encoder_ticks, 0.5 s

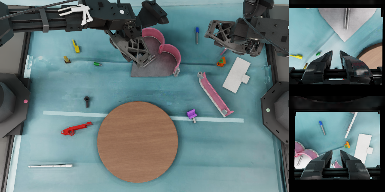R joints -24 -10 37 -23 56 96, 186 -224 129, 35 0 -94, -32 -94 -11, 20. L joints 21 18 3 0 68 -23, 149 64 96, 0 0 -100, -73 -68 0, 18. Camera -184 37 815, 27 -3 -96, 2 -100 4
1776,1936,2473,1792,2690,3145,20,2282,2249,2078,2048,2827,1789,18

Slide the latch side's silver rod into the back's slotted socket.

1581,1960,2470,1929,2679,3011,19,2282,2247,2082,2048,2826,1789,18
